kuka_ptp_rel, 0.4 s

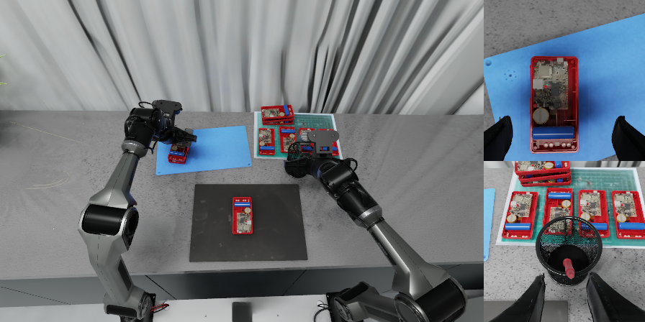R joints 23 74 -68 -23 47 31, 351 -193 172, 74 1 -68, 3 -100 1, 31. L joints -10 108 -104 -4 63 1, 473 210 112, 51 -13 -85, -20 -98 2, 80. Camera -95 18 821, 56 -2 -83, -1 -100 2

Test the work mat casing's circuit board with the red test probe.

R: PTP_REL {A1 -5.35, A2 4.69, A3 -1.85, A4 10.63, A5 -1.07, A6 -11.31}
R: GRIP(30.3)
L: PTP_REL {A1 0.03, A2 -0.06, A3 0.06, A4 -0.03, A5 0.01, A6 0.17}
L: GRIP(79.6)
